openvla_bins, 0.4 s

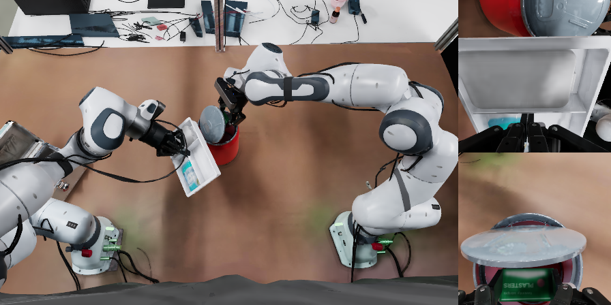R -22 -131 1154, -45 56 69, -47 -81 35, 61. L -146 1 995, 68 43 60, 72 -55 -42, 3. Camera 1245, 1 -40 -92

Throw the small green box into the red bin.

128 128 128 128 129 129 222 128 128 128 128 128 128 1
